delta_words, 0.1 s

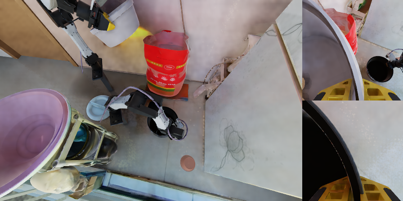R 116 901 179, 30 95 9, 56 -10 -82, 5. L -187 322 531, 81 58 6, 19 -16 -97, 7. Camera 1050, -4 90 44, 100 5 0

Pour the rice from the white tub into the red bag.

R left 10 down 35 away 18 tipaway 5 ccw 2 tipleft 2 close 5 L right 34 up 36 near 10 tipnear 1 cw 10 tipright 3 close 7
